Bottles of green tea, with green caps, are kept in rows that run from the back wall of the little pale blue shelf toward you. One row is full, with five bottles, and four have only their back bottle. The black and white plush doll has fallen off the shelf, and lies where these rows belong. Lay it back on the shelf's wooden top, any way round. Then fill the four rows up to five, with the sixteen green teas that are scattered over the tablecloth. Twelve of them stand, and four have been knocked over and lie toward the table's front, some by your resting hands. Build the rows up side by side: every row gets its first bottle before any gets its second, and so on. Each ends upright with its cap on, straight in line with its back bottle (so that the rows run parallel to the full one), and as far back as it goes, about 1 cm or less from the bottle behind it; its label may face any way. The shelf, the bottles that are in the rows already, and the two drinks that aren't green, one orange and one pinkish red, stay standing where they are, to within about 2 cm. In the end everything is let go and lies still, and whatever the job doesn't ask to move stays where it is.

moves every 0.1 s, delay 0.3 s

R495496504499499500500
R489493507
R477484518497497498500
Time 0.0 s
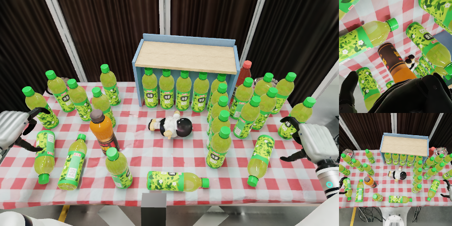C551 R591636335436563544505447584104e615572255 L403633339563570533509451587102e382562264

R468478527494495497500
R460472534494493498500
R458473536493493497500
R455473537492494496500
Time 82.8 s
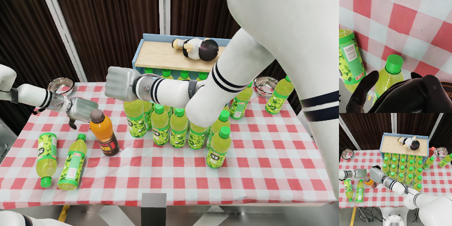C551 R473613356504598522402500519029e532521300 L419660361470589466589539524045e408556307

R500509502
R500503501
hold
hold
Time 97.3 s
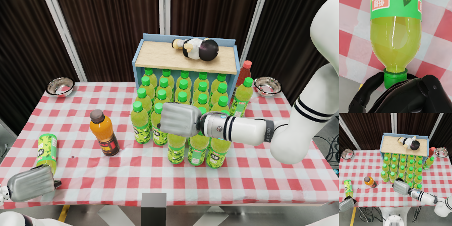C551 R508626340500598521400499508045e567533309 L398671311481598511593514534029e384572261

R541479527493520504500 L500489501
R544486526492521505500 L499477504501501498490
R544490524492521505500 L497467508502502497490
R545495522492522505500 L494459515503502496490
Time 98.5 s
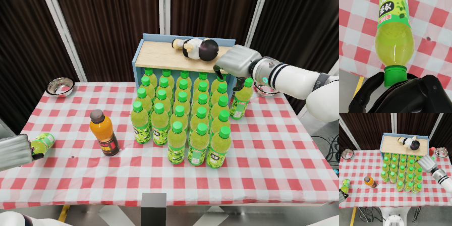C551 R549606367480598500439487578045e578513293 L394640321492599513594503533030e381552265

R541511528491521506500 L498455513
R534522529491519505500 L500465509
R528529528492518505500 L500475507
R516528517493512504500 L501487504
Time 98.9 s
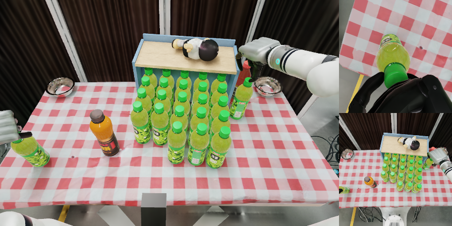C551 R565606378469595498467491594045e577513294 L391623327494599514594501535029e383540266

R510522509495508502500 L502493504
R505514502497504501500 L502495504
R503508498 L501495504
R503505497 L501495504
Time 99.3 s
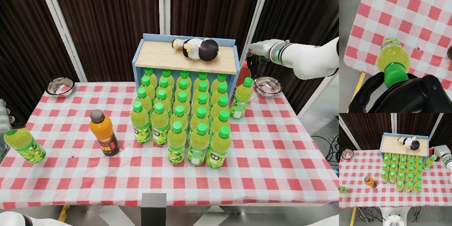C551 R574614389462592498487497599045e574520301 L391616328494599515594501535029e384534266

R501505497 L501495504
R501505496 L501496503
R502505496 L501497502
R502504497
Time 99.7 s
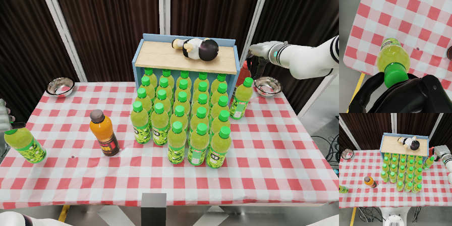C551 R574616390461592498489498599045e573522302 L391616328494599515594501535029e384534266

R501503498
R501502499
hold
hold
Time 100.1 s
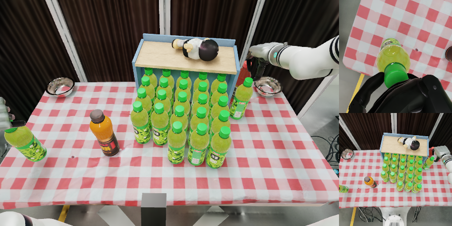C551 R575617389461592497490499599045e573522302 L391615329494599516594500535029e384534266

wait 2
R501503503 L507498499500502500490
R501507506 L514496497499503500490
R500515508 L530497493498506500490
R500521509499501500500 L543498490498509500490
R500521506 L554500486497512499490
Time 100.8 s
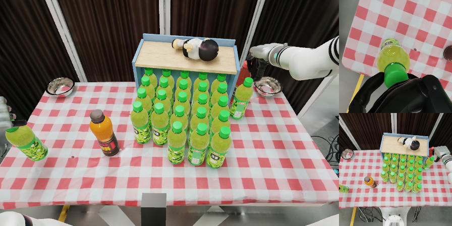C551 R575618390461592497490499600045e573523303 L394614329495599516594500533029e384533266

R500518503 L557501486497514499490
R500513502 L558503486497516499490
R499509502 L559504486497517500490
R499503502501500501460 L559507489497517500490
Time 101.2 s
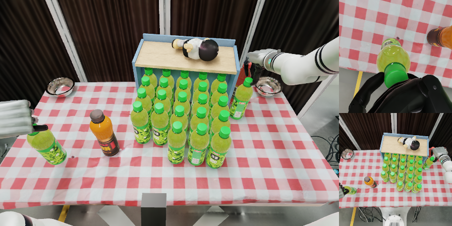C551 R575625393462592496491500600045e572530306 L413613325498599514598499520029e387526268

R500501500501500501460 L560509492497518499490
R499499501501500500477 L560512499497518499490
R499499501500500500476 L562512504497518498490
R499495501500500500476 L560512514497518499490
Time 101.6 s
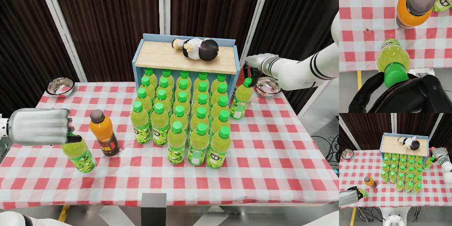C551 R576629393461592496491500600028e572533308 L438615320503599510600498496029e390524275

R499491501 L558512521497517499490
R499482502 L557511526499516499490
R500473504 L557511526498515498490
R500474505 L549510522499512499490
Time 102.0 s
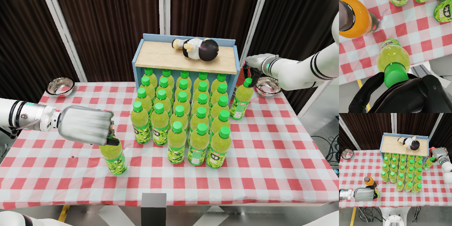C551 R575629392461592495491501600029e573532307 L462619325506600504596495472029e395530289

R499480505 L542509518499509499490
R498488504 L529507512499504499490
R498492504 L519506508
R499494504 L508505503
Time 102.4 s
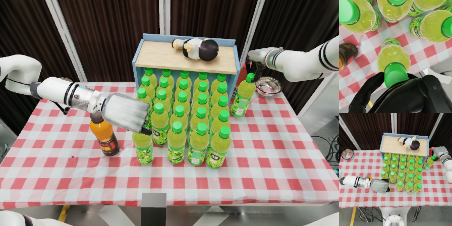C551 R576622392461592495491502600029e573527305 L482623336508600501590493456029e407540306

R500494504 L503503502
R500494504
R500494504
R499495504
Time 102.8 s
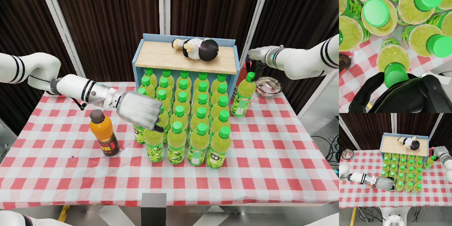C551 R575621392461592495491502600029e573526305 L489625339509600501588492454029e413544310

R499496503
R500498502
hold
hold
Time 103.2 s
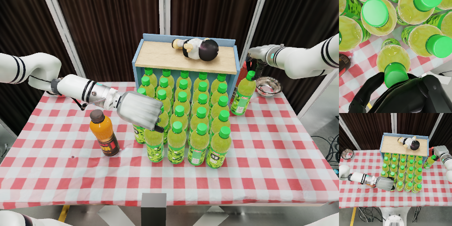C551 R576620393461592496491501600029e573526305 L489625339509600501589492454029e413545310

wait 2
R499494495500499500490 L501501502
R498488491500498500490 L502502505
R498473479500495500490 L504505507500501501490
R498462469500492500490 L505507508
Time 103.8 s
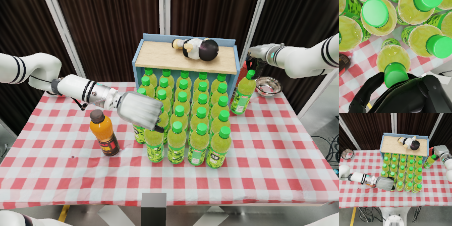C551 R576619393461592496491500600029e574525304 L489625339509600501589492454029e413545310

R498455463500491500490 L503508505
R496453460500490500490 L501508502
R490451461500489500490 L500505499500500501528
R487450463500489499490 L499503498500500501528
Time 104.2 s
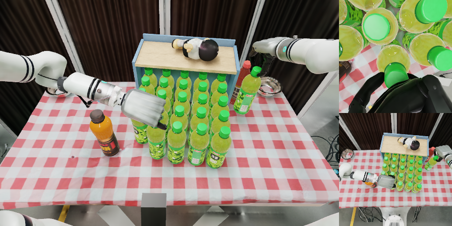C551 R575608383461592493483500598029e580515293 L491627343508600501589493454029e416547312

R478451467502490497490 L497495499500500500518
R487471483501492497490 L495497500500500501506
R482473485499491500490e530521478 L495493500
R489483486497494501490e523518485 L495497499
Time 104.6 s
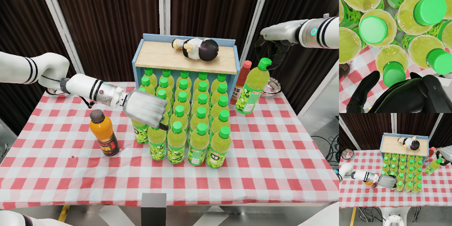C551 R569588368461591488469500595029e592507272 L491628343509600501589492454044e417548312

R469471478498491503490e511506482 L482487500501496501500
R456465473499488503490 L468476499500492502500
R450471468500486501490 L451475503501486503540
R449479466499487501490 L443479503501482503540
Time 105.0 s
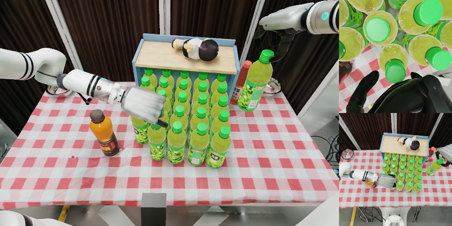C551 R564578362466593484459501591029e599510262 L490624343509600501589492455045e415545310

R446490466499487500490 L436487502501479503533
R445496468500487500490 L436491501501478503519
R442501470500486500490 L435495500500476503509
R441503473500486500490 L436496500500476503500
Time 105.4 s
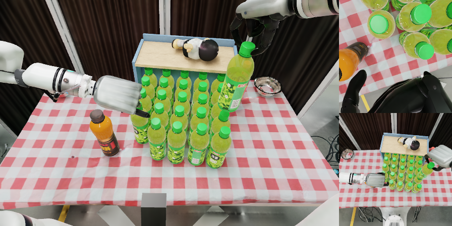C551 R544567349468592478443500582029e597507257 L472613343508600503596494473085e403532299

R442509475500486499490 L436497499500476503500
R443513477501486498490 L436497498500477503500
R443517479502486498490 L436497498499478503500
R443520482502486497490 L436497497499478503500
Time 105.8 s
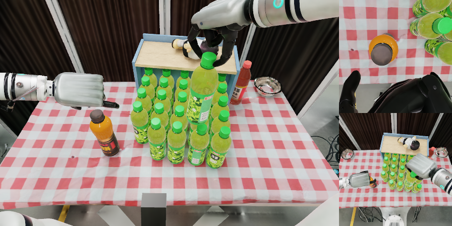C551 R520567338471591471430499571029e593504260 L448609344504600507600496505096e395523284

R445528486502486496490 L441497496500482503500
R448533490502487497490 L446497495500485502500
R455542498502487497490 L462498496499490501500
R458547503501489499490 L475500496499493501500
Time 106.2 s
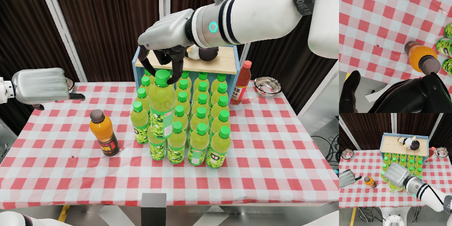C551 R495573329475591466419499558029e585505276 L423606344499600508594498535096e393518274

R468554511501491499490 L488502496499497501500
R477557516501491499490 L493504496
R488560522499492499490 L496504496
R493560523499492500490 L497504496
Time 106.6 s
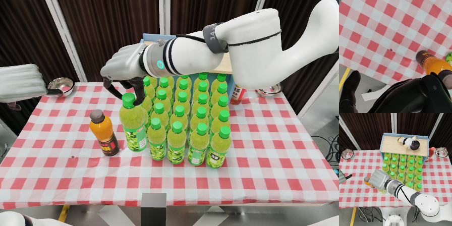C551 R477590329483592465410500543029e575519299 L411604344497600509589499547096e393517270

R498552521499494500490 L498504496
R500545518499496500490 L497504496
R500531511 L498503497
R501521506 L499502498
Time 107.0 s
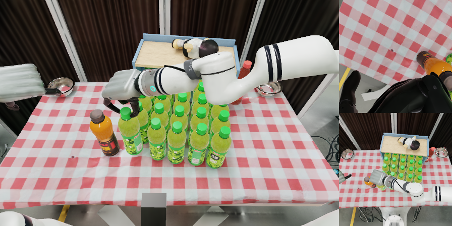C551 R472613339488592464405500532029e571540310 L410604344497600508588499547096e392517270

R500510501
R500504499
R499501498
R499501498
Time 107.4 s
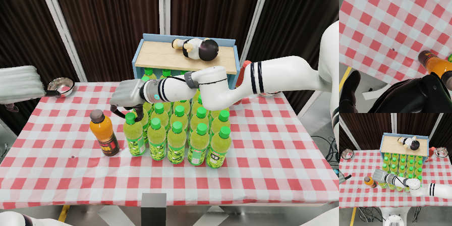C551 R472624344488592463405500530029e570549312 L409605343496600507588500547096e392517270

R499501498
R499501498
R499501498
hold
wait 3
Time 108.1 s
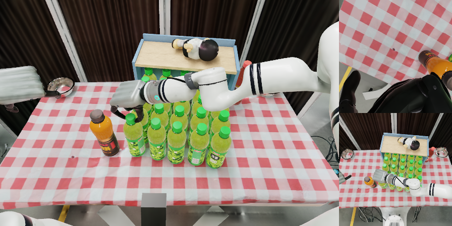C551 R472625344488592463405500530029e570550312 L409605343496600507588500547096e392517270

R501501501
R502503502
R503507503
R504511504
R503509502
R502507501
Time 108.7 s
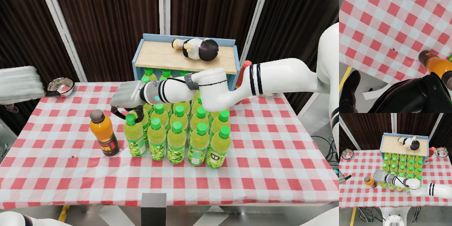C551 R472626344489592463404500530029e570550312 L409605343496600507588500547096e392517270

R501503501500500500528
R500501501500500500528
R500500500500500500517
R502502501500501500505
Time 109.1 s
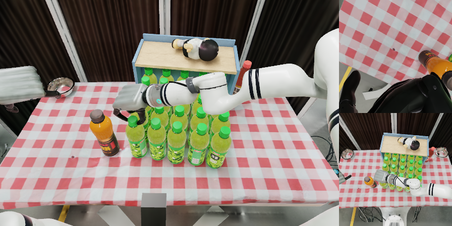C551 R473629345489592463404500530029e570553312 L409605343496600507588500547096e392517270

R502502501
R502503500
R501502499
R502494499
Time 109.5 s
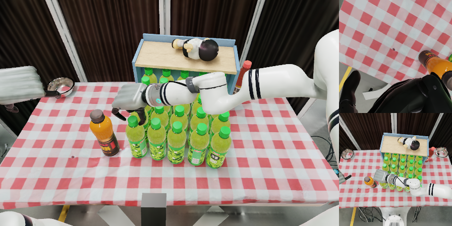C551 R473628345488592463404499530045e570553312 L409605343496600507588500547096e392517270

R503485500
R515471503504499499540
R526462503508497498540
R544465502513496497532
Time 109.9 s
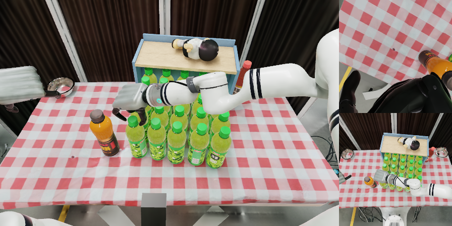C551 R473627345488592463405500530045e572551311 L409605343496600507588500547096e392517270

R556472501517495496518
R563481500518494496509
R563485500519494496500
R560487500517495497500
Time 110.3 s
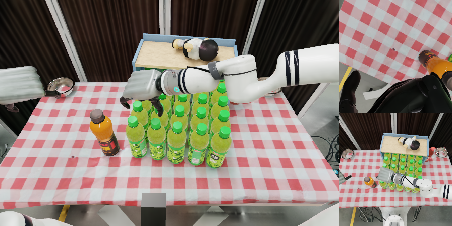C551 R487614345493597476403499525092e583540305 L409605343496600507588500547096e392517270

R556487499514496498500
R540489499509497498500
R525492499505499499500
R510495500
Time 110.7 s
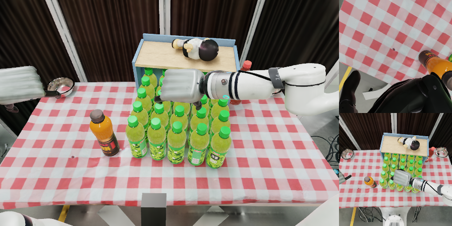C551 R512608345500600502401500516096e602539289 L409605343496600507588500547096e392517270

R503499500
hold
hold
hold
